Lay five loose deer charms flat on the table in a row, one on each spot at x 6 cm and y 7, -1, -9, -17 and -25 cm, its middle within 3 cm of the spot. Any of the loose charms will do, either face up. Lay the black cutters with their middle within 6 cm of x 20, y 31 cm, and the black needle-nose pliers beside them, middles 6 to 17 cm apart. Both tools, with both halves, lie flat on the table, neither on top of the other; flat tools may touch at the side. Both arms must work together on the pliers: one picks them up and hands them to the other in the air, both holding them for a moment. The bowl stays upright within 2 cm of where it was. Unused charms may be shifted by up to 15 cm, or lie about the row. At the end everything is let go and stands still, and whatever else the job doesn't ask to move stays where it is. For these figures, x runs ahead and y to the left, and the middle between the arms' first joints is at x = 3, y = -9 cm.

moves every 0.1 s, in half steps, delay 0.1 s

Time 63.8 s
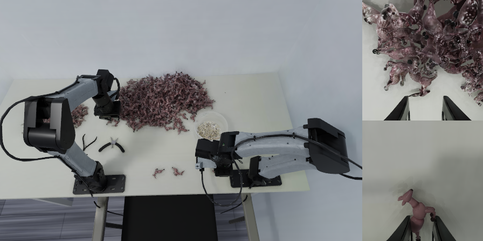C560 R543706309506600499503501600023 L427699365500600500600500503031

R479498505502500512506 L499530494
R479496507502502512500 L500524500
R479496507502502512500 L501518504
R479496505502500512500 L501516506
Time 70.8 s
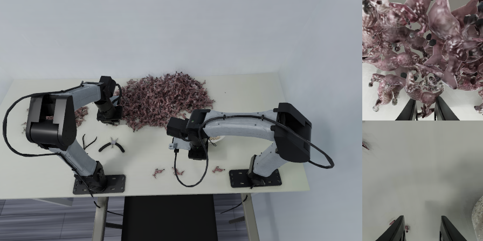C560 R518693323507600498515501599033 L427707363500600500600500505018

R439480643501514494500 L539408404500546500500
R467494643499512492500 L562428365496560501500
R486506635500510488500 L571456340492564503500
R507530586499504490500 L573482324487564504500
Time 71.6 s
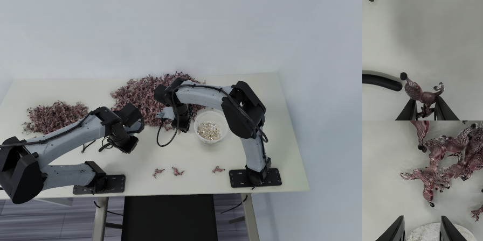C560 R508698352513599494530502595033 L451696325502600502584499446018

R496506518506496503500 L550512363495538505500
R498504516504496503500 L524532412497528504500
R498504514 L511548459500520502500
R500504514 L507550493502508498500
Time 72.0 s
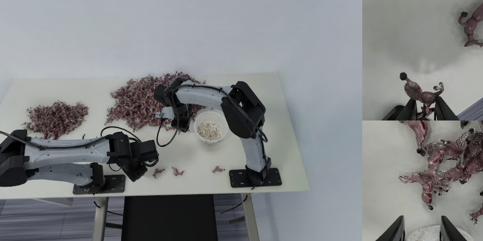C560 R507698352513599494529502596033 L458700304498600499566500425018

R500504514 L514542500503506494500
R500504514 L522520505503504490500
R500504514 L522506505503504490500
R500504514 L518496502503504492500
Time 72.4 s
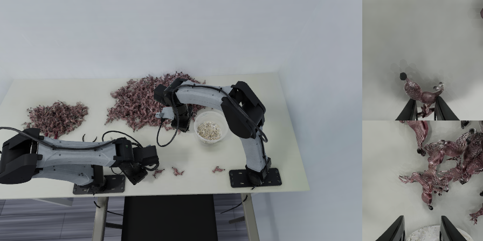C560 R507698352513599494529502596033 L458707304497600498566501424018

R500504514 L512494502503504494500
R501504510 L506494501
R501504506 L506494501
R501504504 L504494501
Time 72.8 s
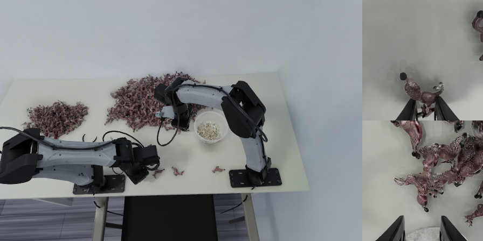C560 R507698353512599496528501596033 L459707304499600499566500424018

R502504502 L504494501
R502502502 L504494501
L504494501
R502504502 L504494501
R502504502 L504494501
R502502502 L504494501
L504494501
L504494503
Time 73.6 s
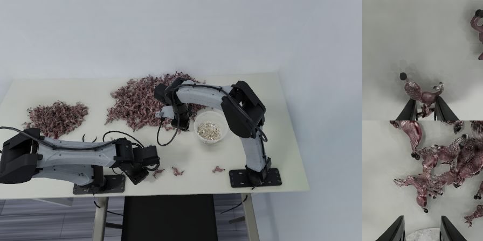C560 R507698353512599496528501596033 L459707304499600499565500424018

L504494503
L504496503
L504496503
L504496503
L504496503
L504496503
L504496503
L504496503
L504496503
L502496502
R502514500502506500510 L502496502500500500514
R504524503502510500510 L502496502500500500512
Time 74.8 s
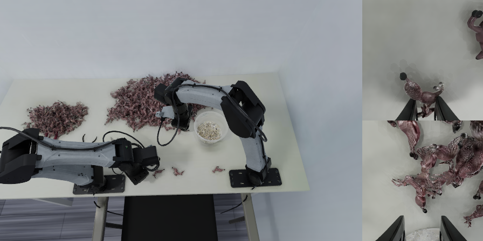C560 R507699354512599496528501596035 L459707304500600499565500424021

R504532503502514500505 L502498502500500500506
R504528503502514500500
R500524502502512502500
R500522500502510502500
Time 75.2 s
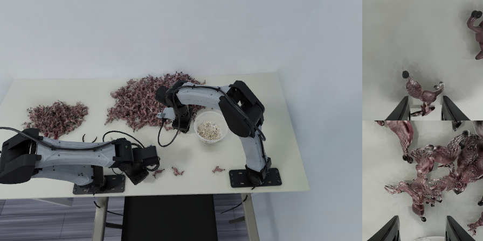C560 R508703354513599496531500595042 L459707304500600499565500424030

R500522500502508502500
R500518500500506502500
R498516498
R498516498
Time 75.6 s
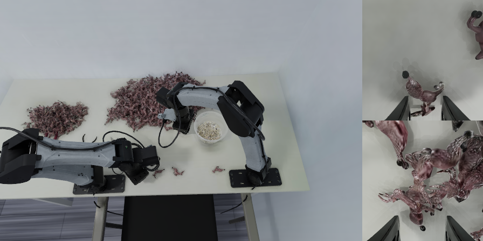C560 R508705354512599496532500595042 L459707304500600499565500424030

R501514496
R501510496
R498506498
R498504498
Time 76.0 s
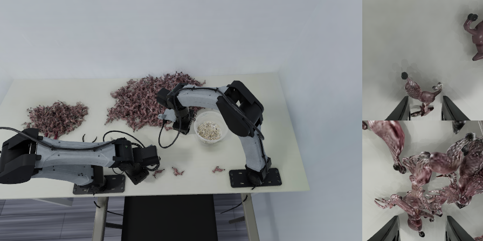C560 R508706354512599496532500595042 L460706304500600500564499423030

R499504496
R499504496
R499504496
R501504496
R501504496
R501504496
R501504496
R501504496
R501502496
R501502496
R501504496500502500495
R503502496498502498495
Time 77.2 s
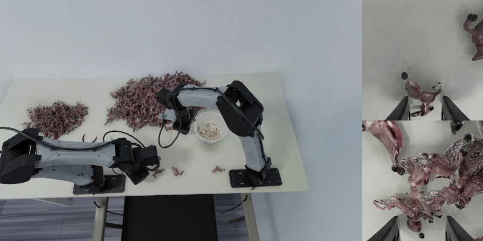C560 R508707354512599496533500594041 L460706304500600500564499423030

R503502496500502498494
R503502496498502498494
R503502496498502500494
R503502496498500500494
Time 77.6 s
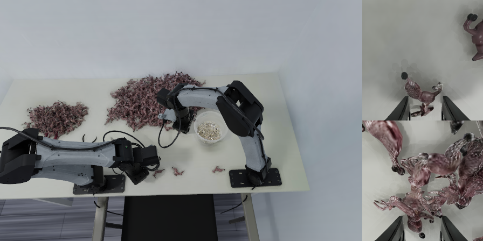C560 R508707354512599496534500594033 L460706304500600500564499423030

R503502496498500500494
R503502496498500498494
R503502496500500498494
R503502496500500498494
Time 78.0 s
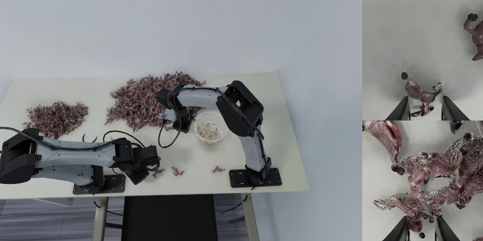C560 R508707354512599496534500594024 L460706304500600500564499423030

R503502496498500500494
R501502496498500500494
R501502496498500500494
R503502496500500500495
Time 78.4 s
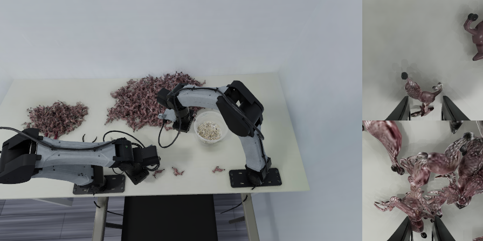C560 R508707354512599496534500594020 L460707304500600500564499423030

R503502496498500498507 L498468500
R503502496 L498436500
R503502496 L481392520
R503502496 L459364537
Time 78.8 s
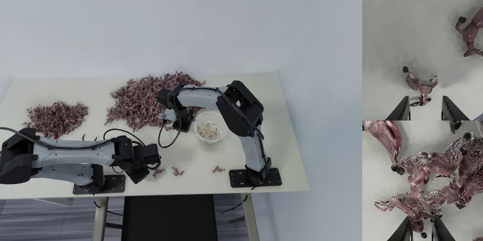C560 R508707354512599496534500594020 L461701305501600500564499423030

R499474494 L426356557
R495446489500498500500 L403362560497506510500
R489414458499490504500 L403390546494512513500
R483386429501480508500 L415412529492518513500
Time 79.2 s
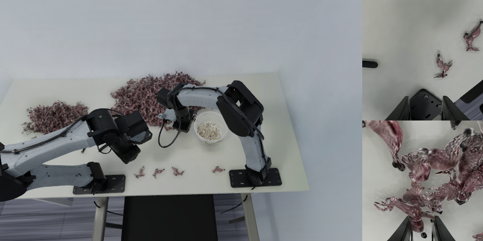C560 R509705354513599495534500594020 L455677317505600503570498428030

R489394382503474510500 L443450505492520511500
R496412346504472515500 L465480493493516509500
R532448331502476512500 L481500487493512507500
R558474334498480512500 L489502492495506505500
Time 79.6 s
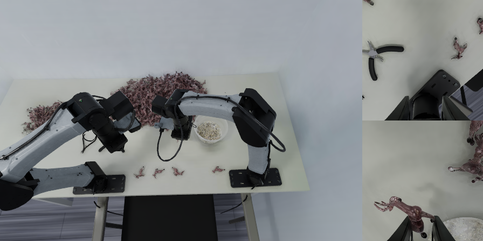C560 R508695337510599499521499598020 L448668320502600501565500424030

R563496355500482516500 L495502495
R555506370503482523500 L496502497
R525530415503484525500
R498548455501488524500
